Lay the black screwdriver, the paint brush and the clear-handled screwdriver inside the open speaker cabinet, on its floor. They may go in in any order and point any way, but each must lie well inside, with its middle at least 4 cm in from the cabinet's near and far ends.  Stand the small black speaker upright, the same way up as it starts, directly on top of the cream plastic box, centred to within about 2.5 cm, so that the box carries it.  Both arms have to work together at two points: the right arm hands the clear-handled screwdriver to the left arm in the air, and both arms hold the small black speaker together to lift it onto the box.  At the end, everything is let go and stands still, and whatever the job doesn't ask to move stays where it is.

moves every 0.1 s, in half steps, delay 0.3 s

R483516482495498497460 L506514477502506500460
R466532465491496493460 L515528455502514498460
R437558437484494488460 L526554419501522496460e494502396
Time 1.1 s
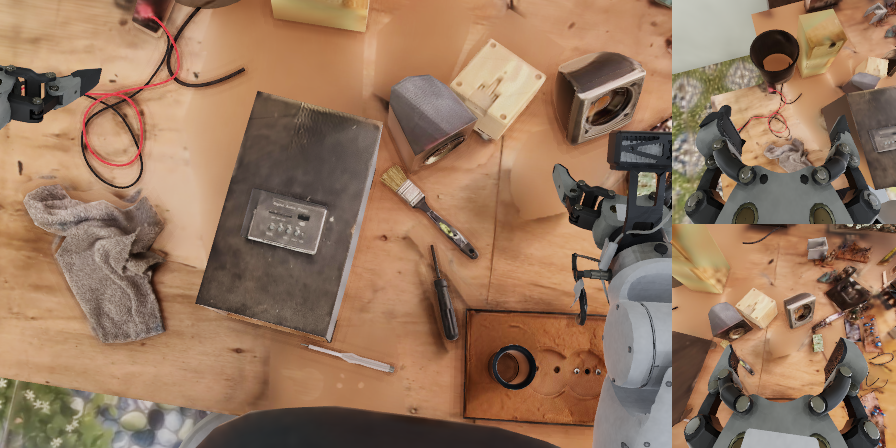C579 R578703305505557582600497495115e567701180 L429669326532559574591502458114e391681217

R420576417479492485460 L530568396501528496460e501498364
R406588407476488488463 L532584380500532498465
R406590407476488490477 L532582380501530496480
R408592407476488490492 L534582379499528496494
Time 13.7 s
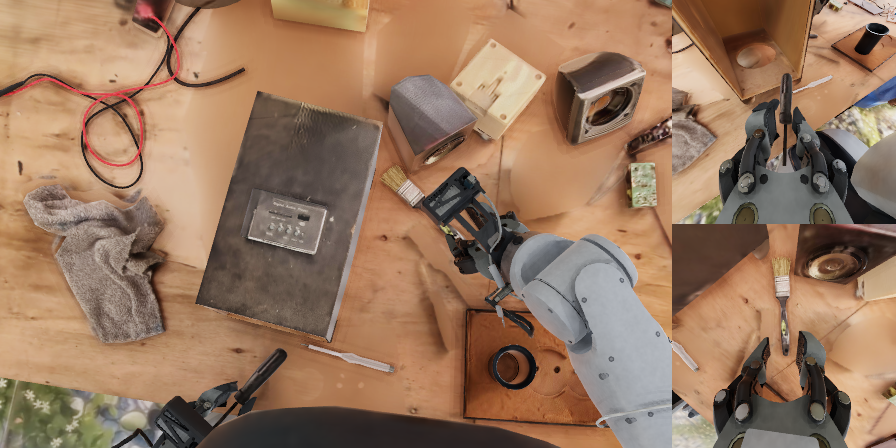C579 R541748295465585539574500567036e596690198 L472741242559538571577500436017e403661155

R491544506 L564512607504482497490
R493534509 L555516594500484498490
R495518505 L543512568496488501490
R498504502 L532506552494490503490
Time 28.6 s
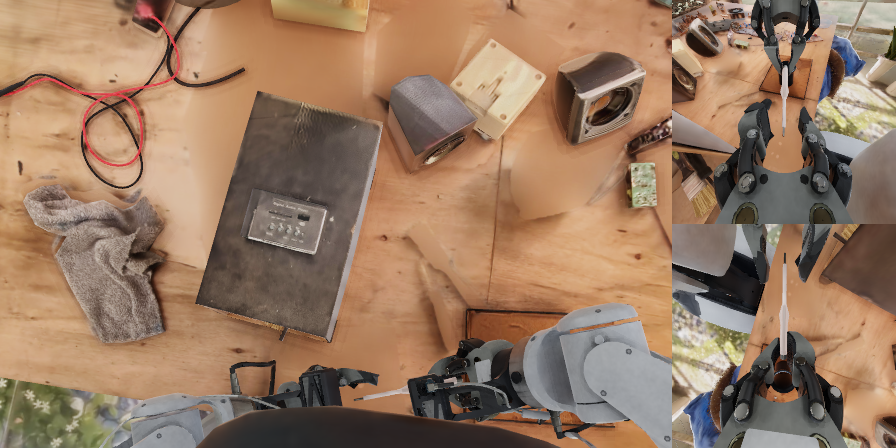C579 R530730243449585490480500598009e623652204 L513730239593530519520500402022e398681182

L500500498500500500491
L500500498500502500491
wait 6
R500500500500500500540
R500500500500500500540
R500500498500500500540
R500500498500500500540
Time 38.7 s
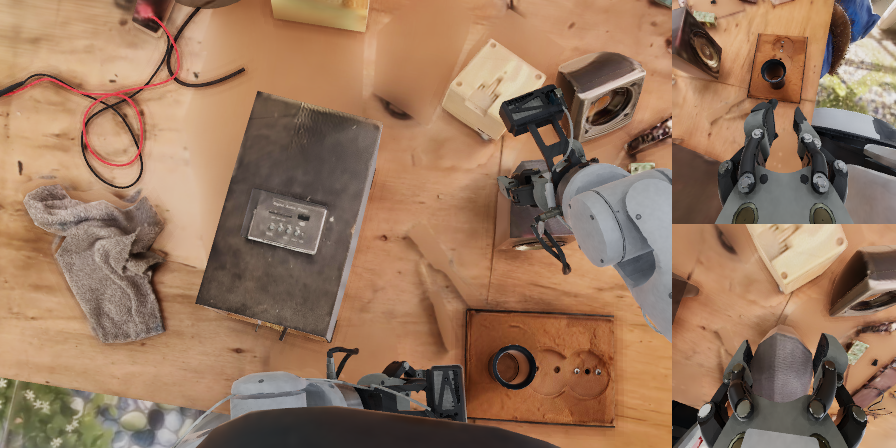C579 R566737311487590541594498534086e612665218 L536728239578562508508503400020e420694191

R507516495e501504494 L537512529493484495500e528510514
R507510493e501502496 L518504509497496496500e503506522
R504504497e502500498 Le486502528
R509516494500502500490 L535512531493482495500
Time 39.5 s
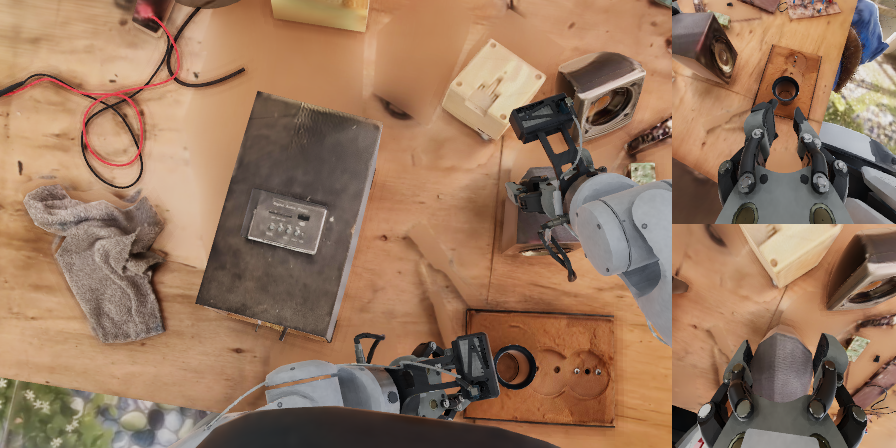C579 R568740310487590542595498532086e613666216 L545731246579559516523496403020e424696199

R502506498e500502500 L509506507497494496500e499502516
R500504498e500500500 Le488500528
R500512498 L519512527495480493500
R500512498e498504500 L519512527495480493500e517502503
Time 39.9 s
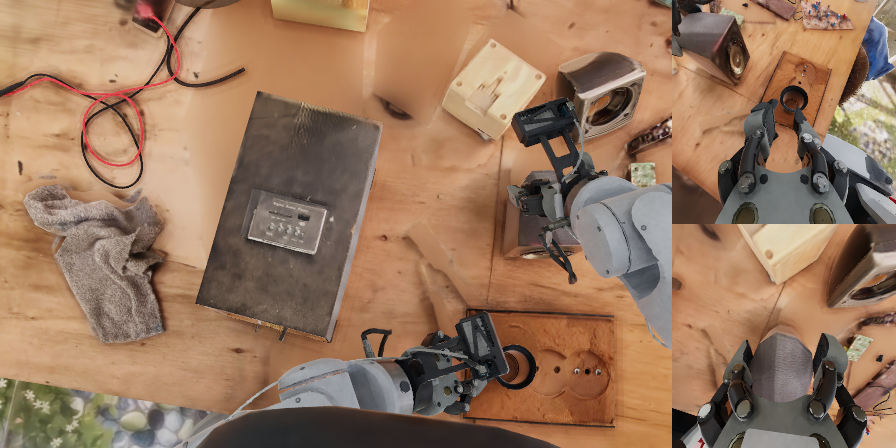C579 R568741310487590542595498532086e613666215 L547732250580557522532492405020e427697201

R501508496e498502500 L507508505496494499500e501502516
R501504496e500502500 Le488500528
R502504498 L515508528496480490500
Re500500500 L517508528496480490500e516502501
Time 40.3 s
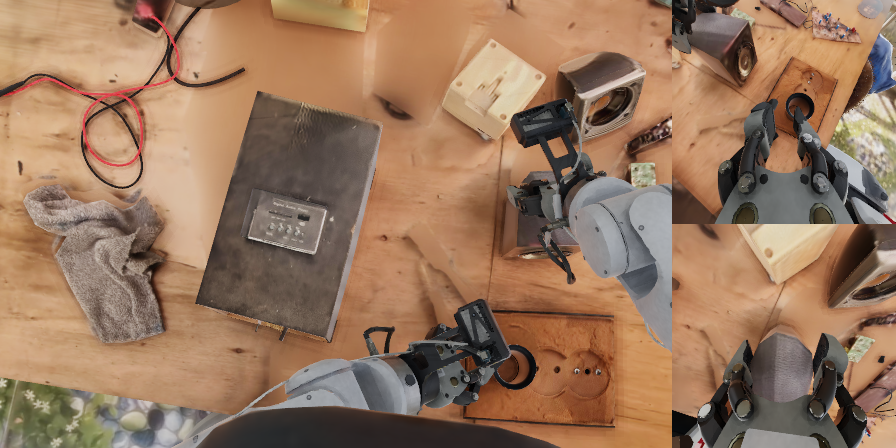C579 R568742310487590542595498532086e612666216 L549733253579555527540488409020e428697203

Re500500500 L507508503498494498500e500500514
Re500500500 Le490500528
L515508528496480490500
Re500500500 L515508528496480490500e520502501
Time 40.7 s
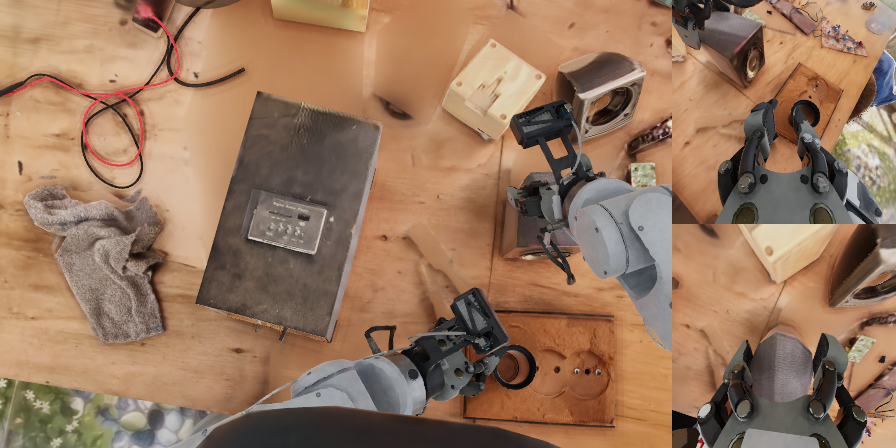C579 R568743310487590542595498532086e612666216 L551735256578553533547484413020e429698205

Re500500500 L507508505498494498500e504500514
Re500500500 Le492500526
Re500500500 Le493498530
Re500500500 Le493498530
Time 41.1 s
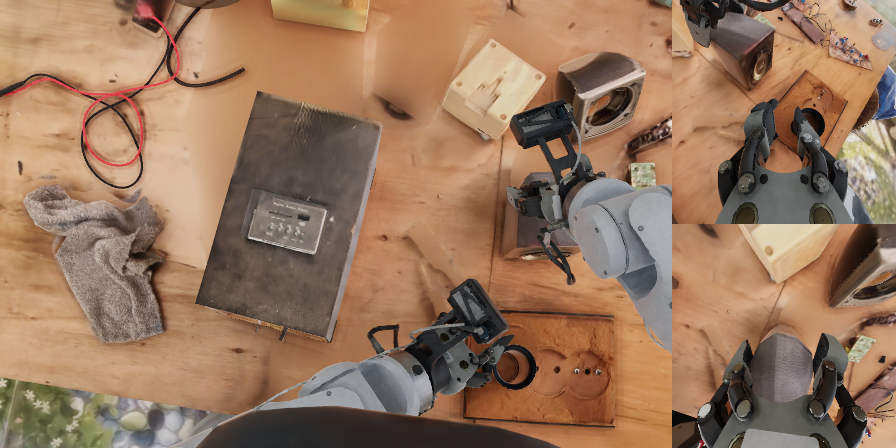C579 R568743310487590542595498532086e612666216 L552736260577550539554480418020e429698208

L512510526499478492500
Re500500500 L512512526499478492500e524502496
Re500500500 L508510501498494498500e506500513
Re500500500 Le494498527
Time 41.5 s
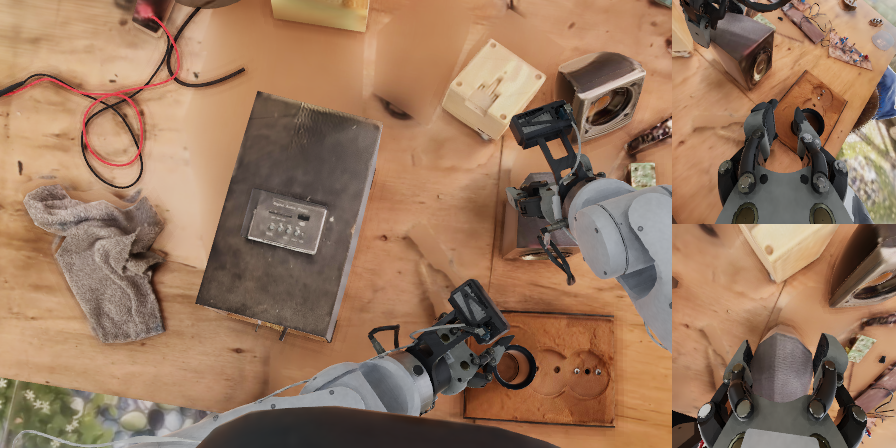C579 R568743310487590542595498532086e612666216 L553736263576548545559480422020e429698212

Re500500500 Le494498527
Re500500500 Le494498527
Re500500500 Le494496527
L513510528499478492500
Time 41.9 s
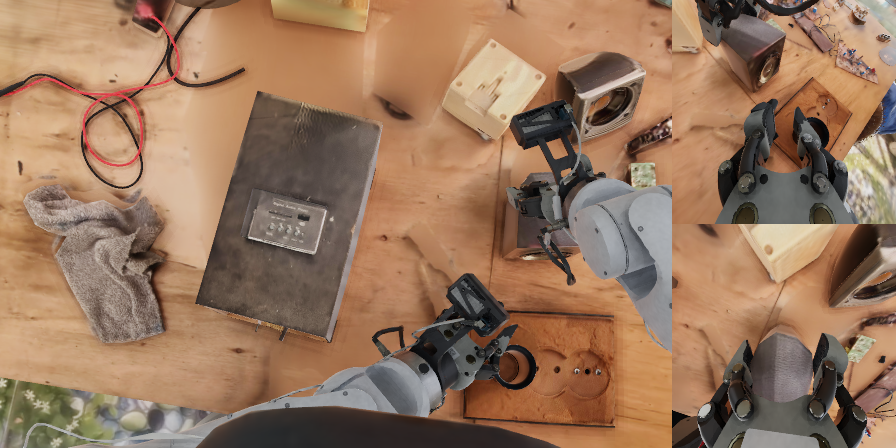C579 R568743310487590542595498532086e612666215 L554737263575548546561478424020e431698214

Re500500500 L511510529499478492500e530502495
Re500500500 L507508503498494498500e510500511
hold
hold
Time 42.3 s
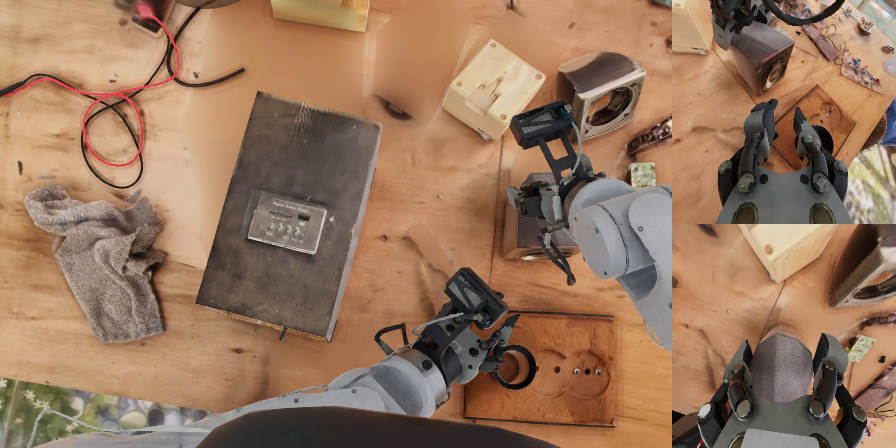C579 R568743310487590542595498532086e612666215 L555738266571546553567475431020e432698216

hold
hold
hold
hold
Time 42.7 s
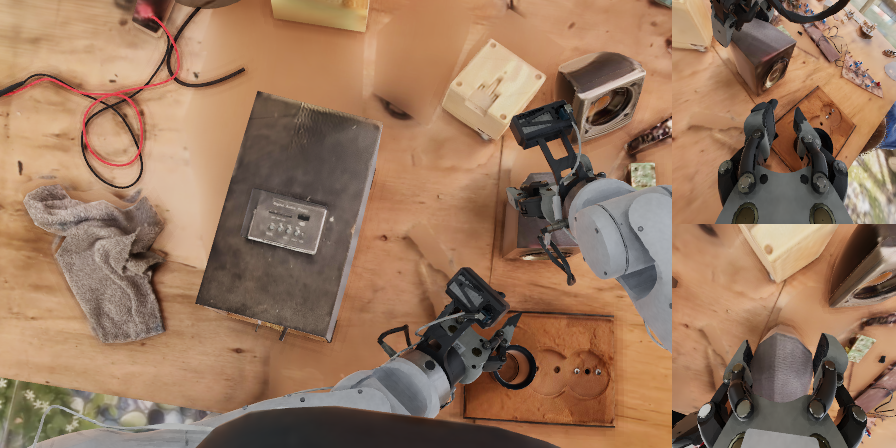C579 R568743310487590542595498532086e612666215 L555738266572546553567475430020e433697218

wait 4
L504496499e501500508
L512486498499502494500e500496526
L521478495500502490500e502492550
L519478495501502494500e503484570
L513488494e503478581
L500498502502504502500e501474581
L489510508503502506500e501472573
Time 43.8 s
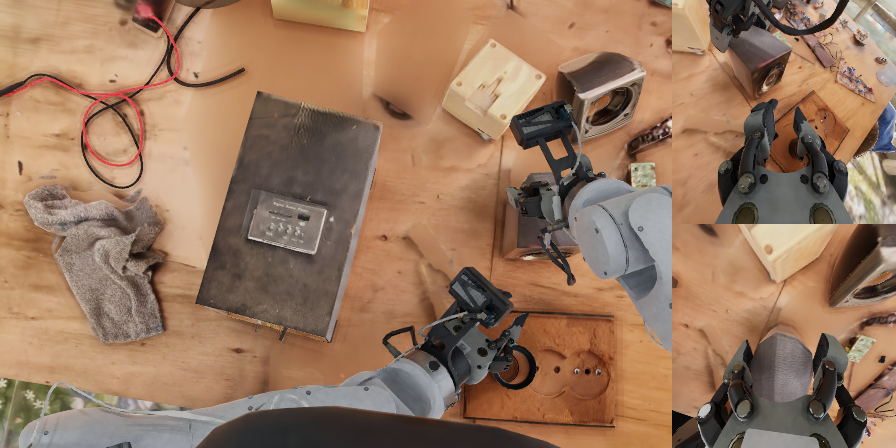C579 R568743310487590542595498532086e612666215 L558736266574543552566471431020e433695228

L483514511503500508500e501474559
L487510508503502508500e502482536
L494504503e501492516
hold
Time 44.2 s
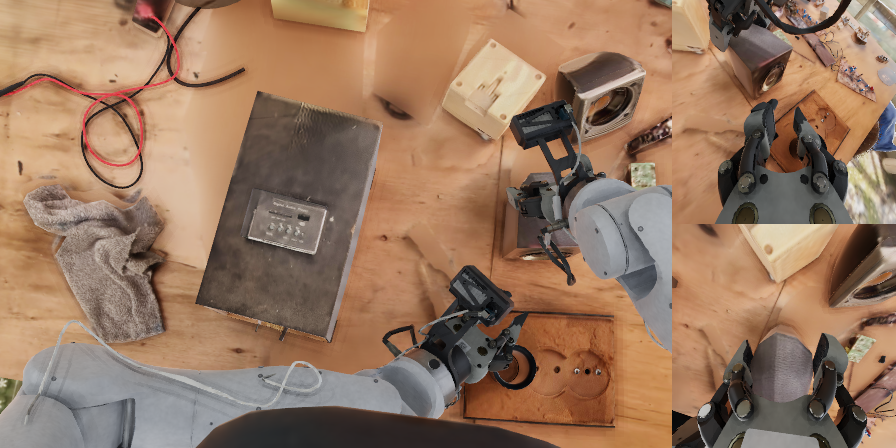C579 R568743310487590542595498532086e612666215 L556737267572545553567473431020e434691239

L502498498
L502496500
L502496500
hold
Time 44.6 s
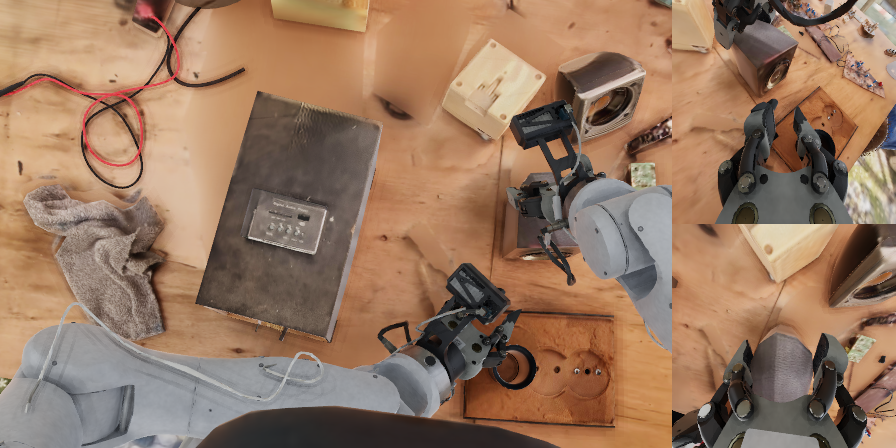C579 R568743310487590542595498532086e612666215 L555738267572546552567476430020e434689243

hold
hold
R500500500500500500534 L505500503500494500535
R500500500500500500534 L509502507500490500535
R501502496494508501529 L520502509500486498523
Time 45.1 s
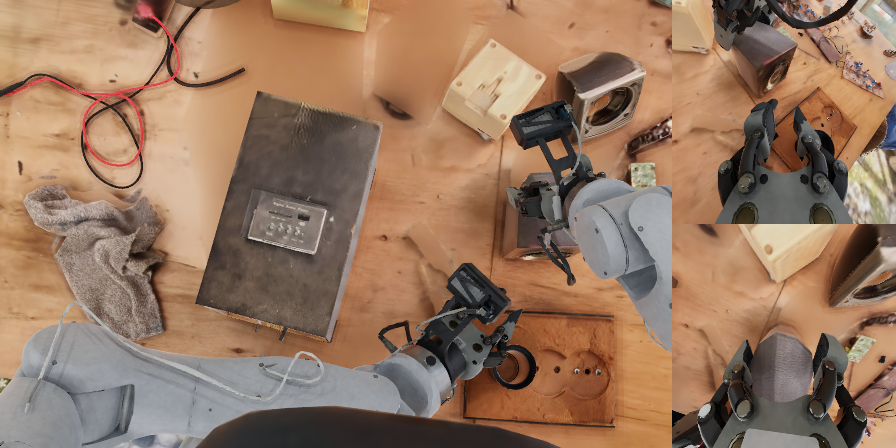C579 R568743310487590542595498532086e612666216 L556738267572546552567475430020e435690242

R504504489490516500510 L523504515500484498506
R502506486484526501500 L523502515498484498500
R501508482480532503500 L521504515498482500500
R498506488484526502500 L518502511500486500500e532512460
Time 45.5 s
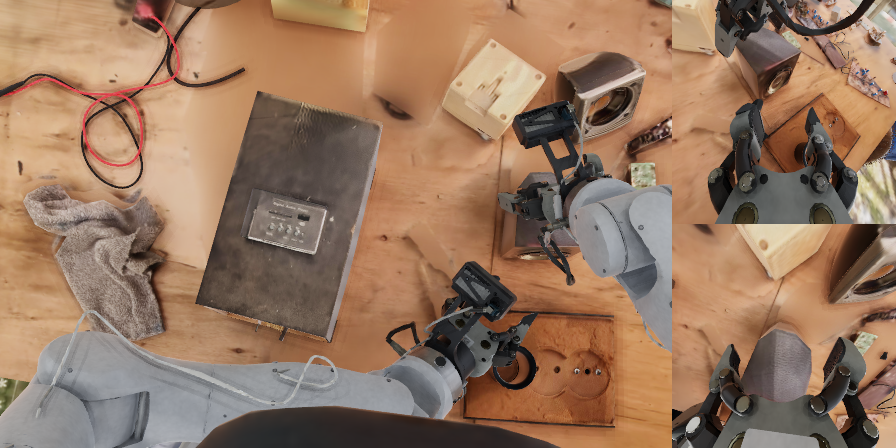C579 R570744309490592539596499526119e612667216 L558738270567545559573476436055e439691239

R498504490488518502500 L513502506500490500500e523512464
R497500494494508503500 L504506501498494498500
R498500500
hold
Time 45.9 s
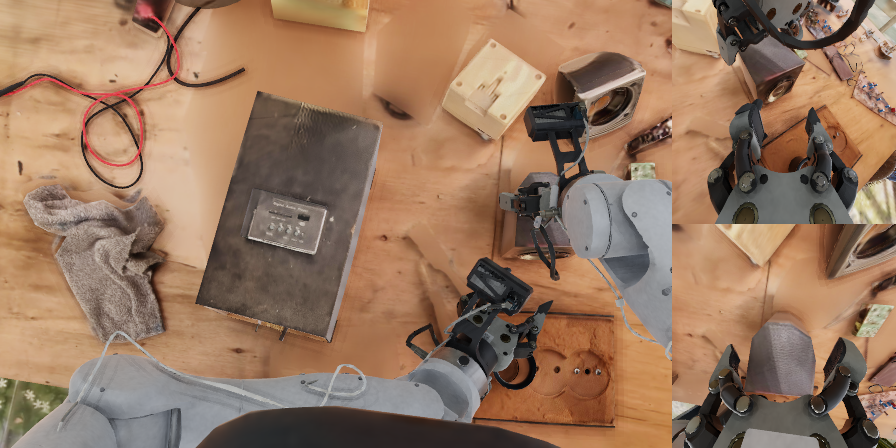C579 R570745306496596529600502507119e610668218 L562739273560545566579476444056e445693234

hold
hold
hold
hold
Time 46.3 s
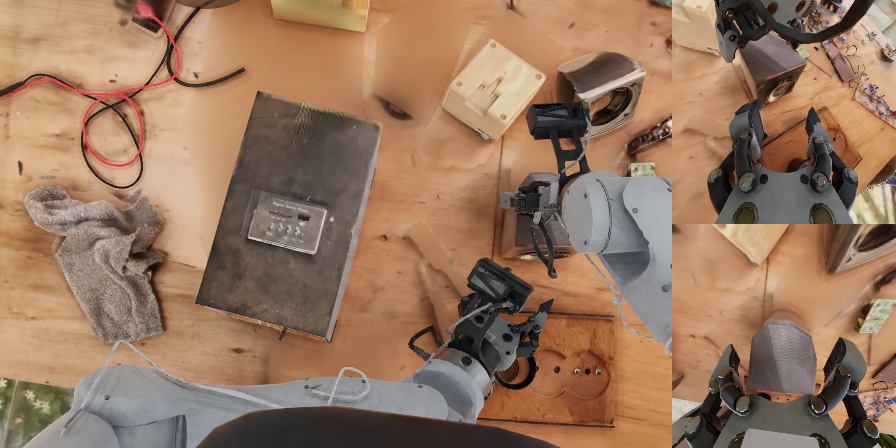C579 R570745306495596529600503507119e610668219 L562739273560545566579475444056e447692235

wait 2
Le505488530
Le509474555
L501496504e515466567
L501496504e518462564
L502496502e524460559
L504496499e527456556
L502496502e532454552
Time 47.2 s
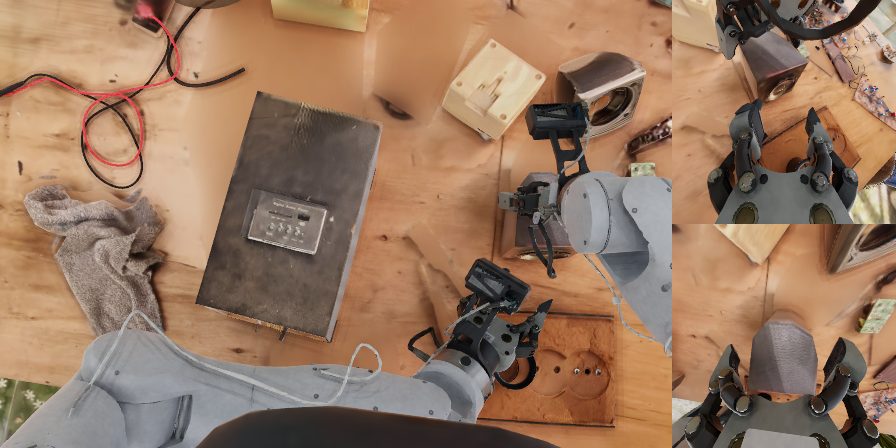C579 R570745306495596529600503507119e610668219 L562739273560546566580474446056e450686245

L502496502e534450547
L502496502e537448543
L502496502e540448536
L501496504e541446530
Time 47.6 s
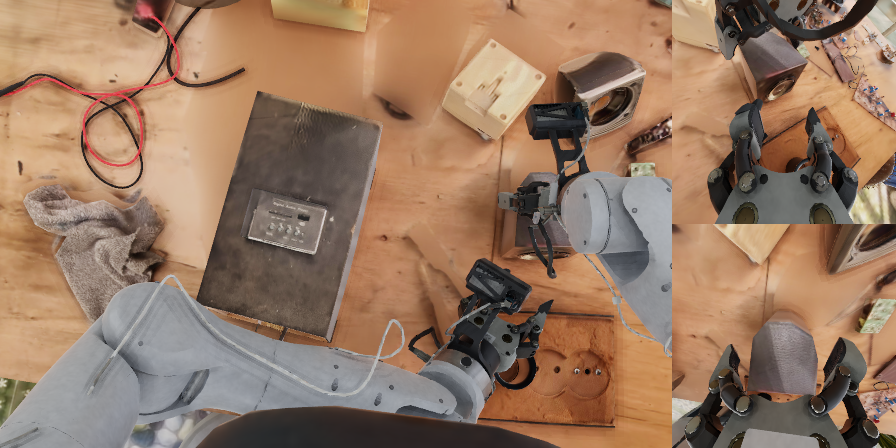C579 R570745306495596529600503507119e610668219 L562739273560546566580474446056e456677255

L501496504e545446525
L502496502e541450518
hold
hold
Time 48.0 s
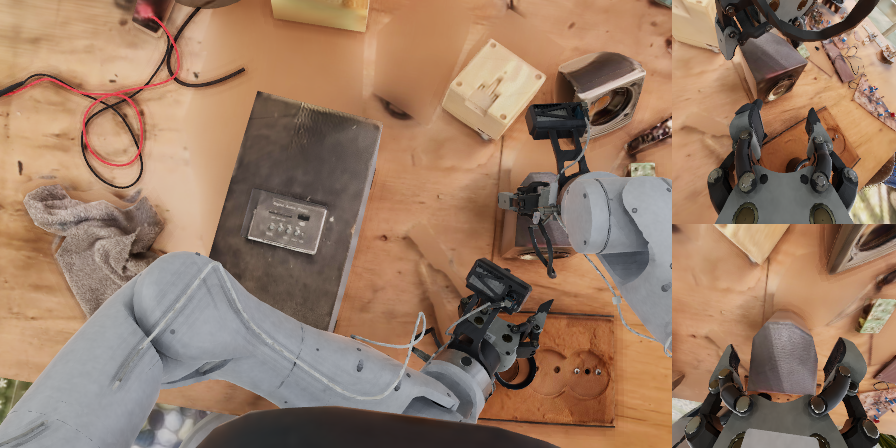C579 R570745306495596529600503507119e610668219 L562739273560546566580474446056e463669260

hold
hold
hold
hold
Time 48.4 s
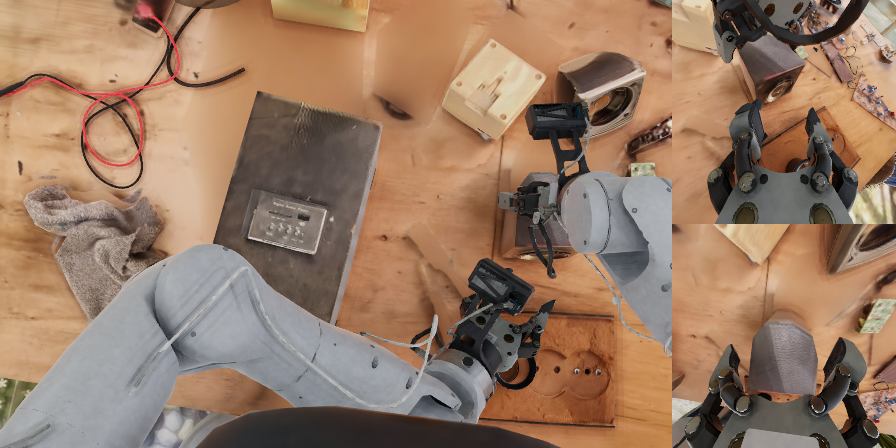C579 R570745306495596529600503507119e610668219 L562739273560545566579475445056e467665261

hold
R500500500500500500460 L497508509502494500500
R500500500500500500460 L495514517504486499500
R500500500500500500460 L492526526504476499500
R498500498500500500460 L491530532506472497500
R498500498500500500460 L495530533506476497500
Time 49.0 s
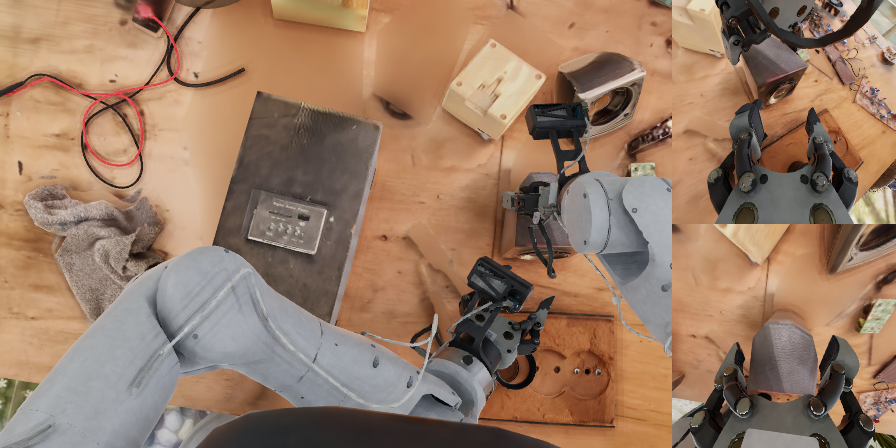C579 R570745306495596529600503506095e610668219 L561740275557544569582476448056e468667259

R498500498500500500460 L501528530504482497500
L506520527502490500500
L508516525
L510512523
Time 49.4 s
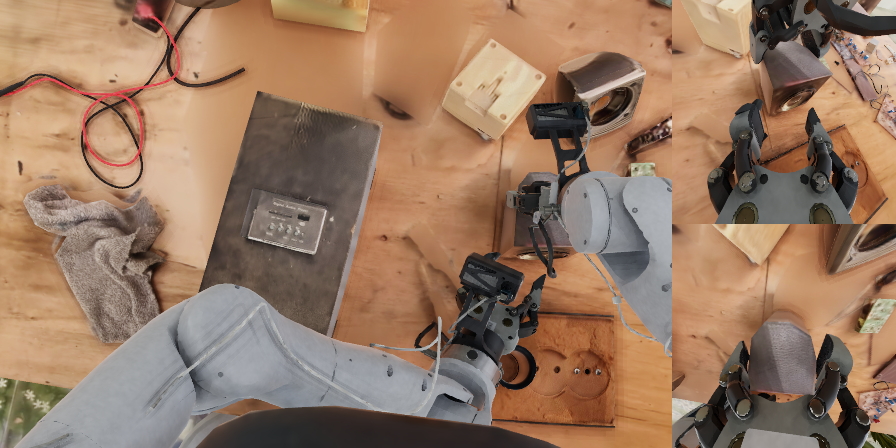C579 R570745306496596529600503506095e610668219 L561745282546539580589476461056e471672251

L509512519e505512481
L506508509e499514484
L496506503
L496504501
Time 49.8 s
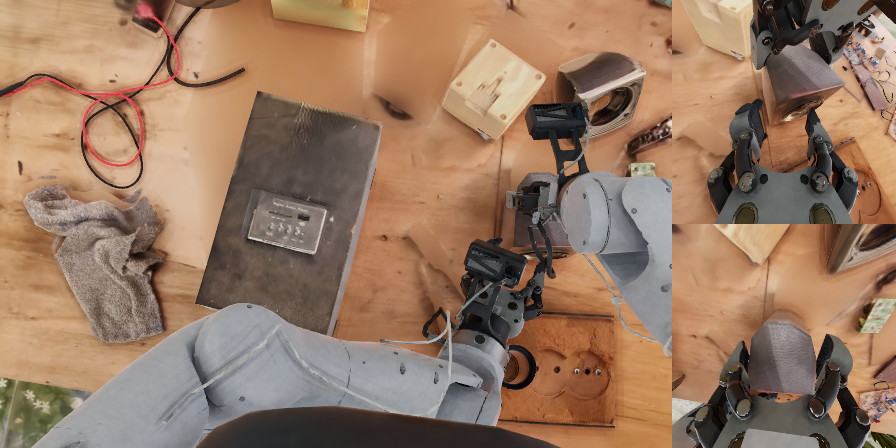C579 R570745306495596529600503506095e610668219 L564747287546539580589476461056e474673248

L496504501
L498504500
hold
hold
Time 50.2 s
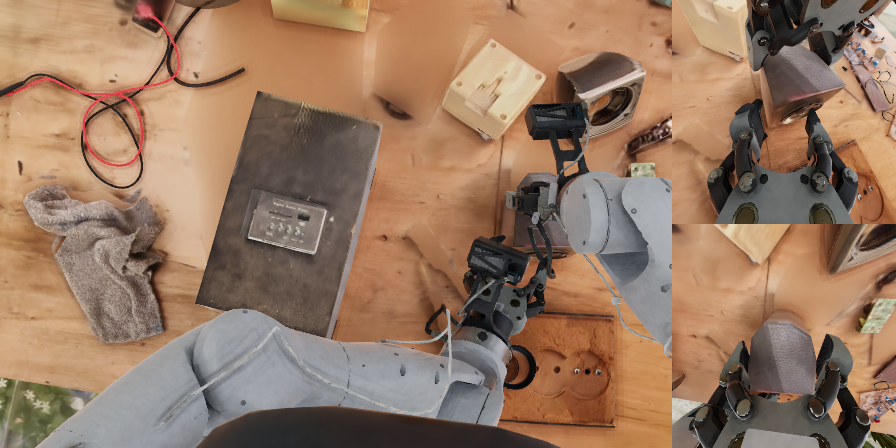C579 R570745306495596529600503506095e610668219 L563748287545539580589476462056e474675247

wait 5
L500500500500498500495
L500500500500498500495
L498500500500500500493
L498500502500500500493
L498498502500500500493
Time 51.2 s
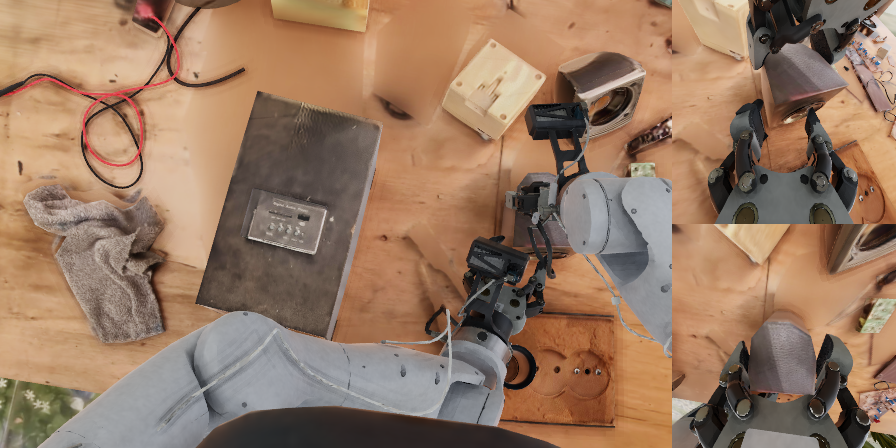C579 R570745306495596529600503506095e610668219 L563748287544539581590476462052e474675246

L499498504500500500493
L499498504500500500493
L500498502500500500493
L500498502502500500493
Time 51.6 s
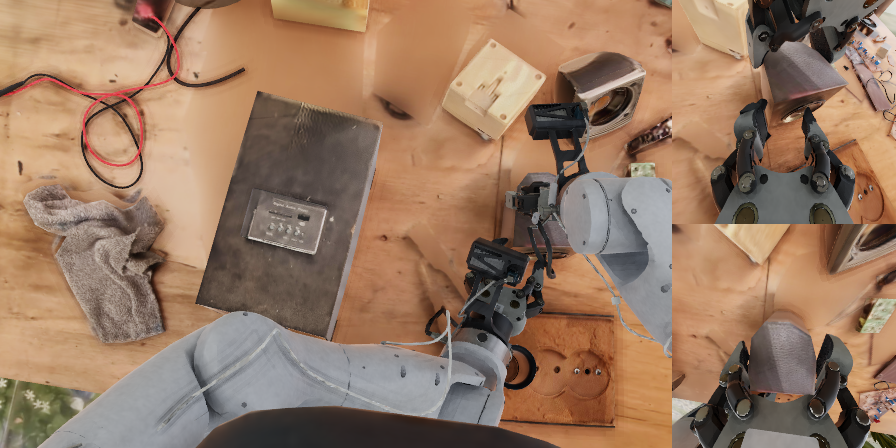C579 R570745306496596529600503506095e610668219 L563748287544540580590476463042e474675246

L502496502502500498493
L502496500500500498493
L504496499500502498493
L506496499500502498493
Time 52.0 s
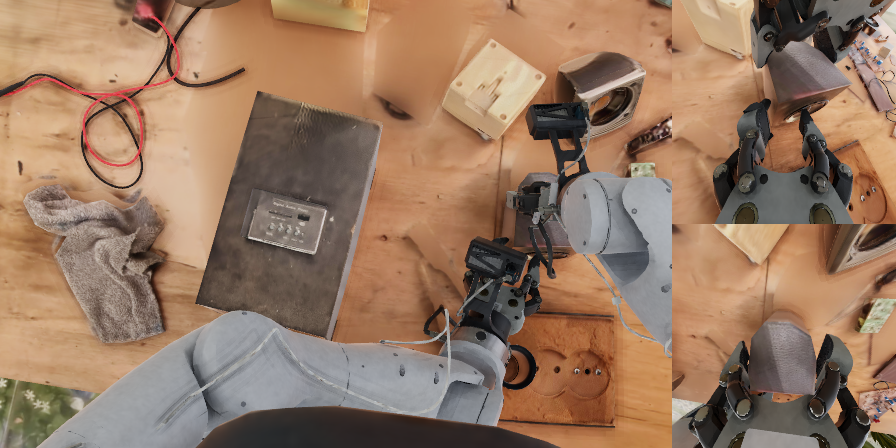C579 R571745306496596529600503506095e610668219 L562749287544540581590476463034e474675246

L506496499500502500493
L506494497502502500495
L506494497502500498506
L506494499
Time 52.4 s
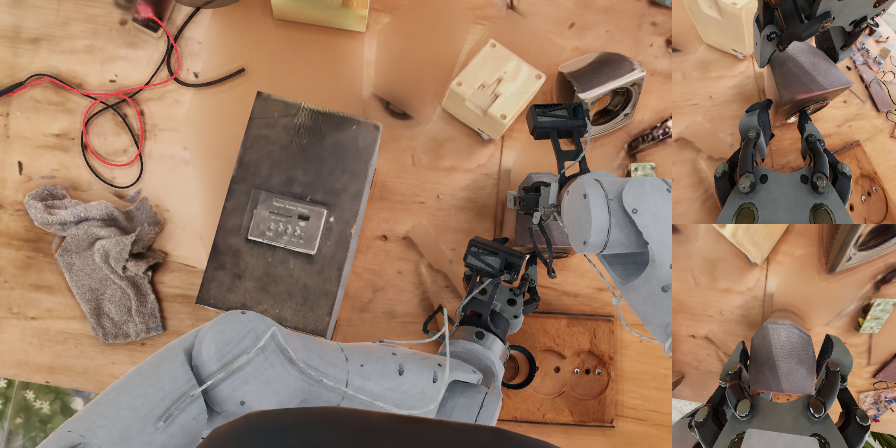C579 R571745306496596529600503506095e610668219 L562749287544540581590476463033e473675246

L506496499
L506496499
L506494499
L506494497
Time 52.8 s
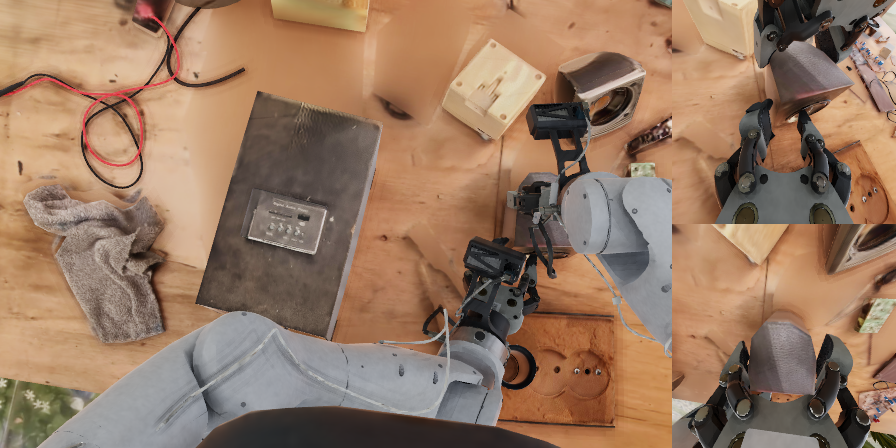C579 R571745306496596529600503506095e610668219 L562749287543540581590477463032e473675246

L506496497
L506496499
L506494499
L506494499
L506496499
L506496499
L506494499
L506494497
R500480500 L504478499
R500458500 L500460502
R504438510 L506440511
R506432513 L508432515
R511424517 L513426520
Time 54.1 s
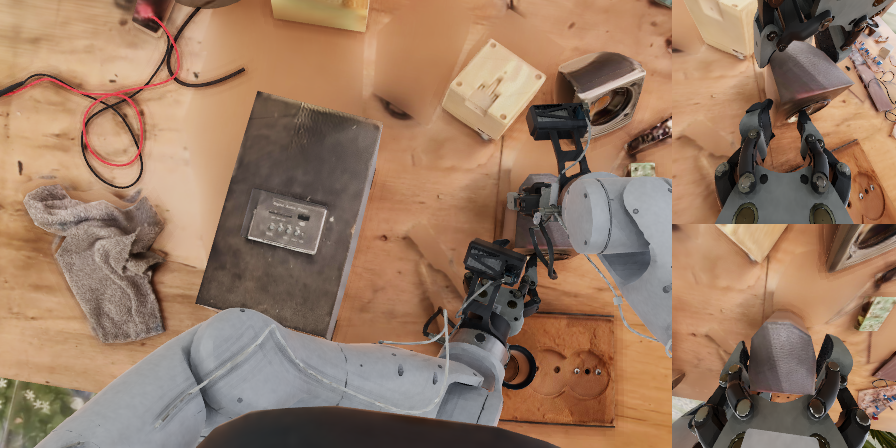C579 R571742305496596528600502506095e610667219 L562746287544540581590476463031e472674249

R513420520 L516422522
R511420531502498500490 L513420532
R506422540 L511422541500498498500
R491436558502494502490 L499436557502492500500
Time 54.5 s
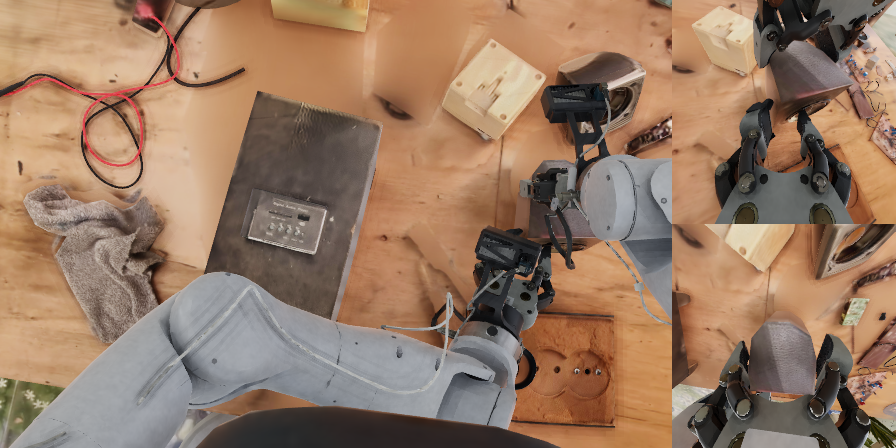C579 R573727308496596528600502507095e612662221 L565730290544540580590476463031e470668257

R479452570502490502490 L487452569502488500500
R467470576500488500490 L477470574502486498500e500464524
R464482579500488500490 L474482577502486498506e501464522
R462490577502488502490e449478565 L472490577504488501500
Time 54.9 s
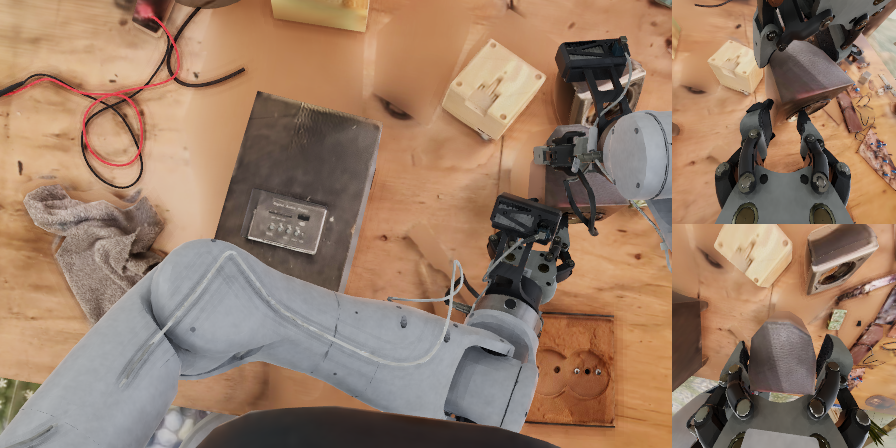C579 R572717317494596528599503512095e609658228 L564720298540540582591476467030e469662262

R461496575502488502490e445476561 L471496575502486502500
R463498571500488500490 L473498571502486500500
R462500569500490500490 L473500571502486500500
R464504564502490500490 L472504567502488500500
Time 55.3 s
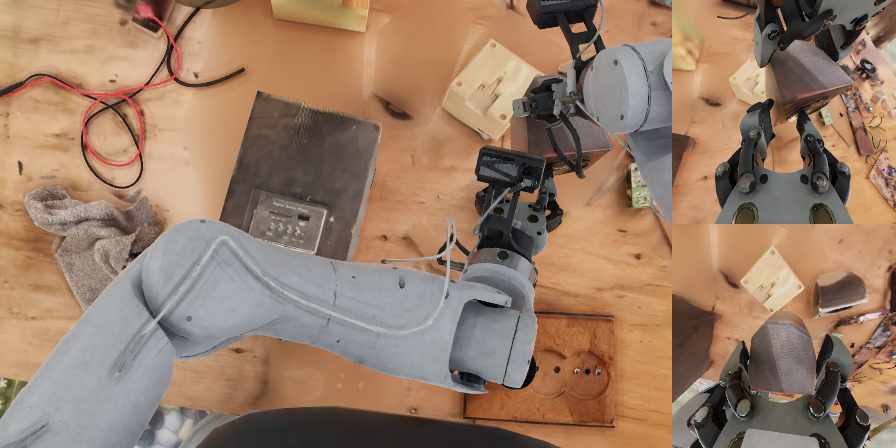C579 R563716334491596527597503523095e597655242 L558719314531540586594476477030e469658265

R465508562502490500490 L474508565502488500500e512488500
R470510553500492500490 L477510556502490500500e515490496
R475510546500494500490 L480508550502492502500
R484504527 L489502530
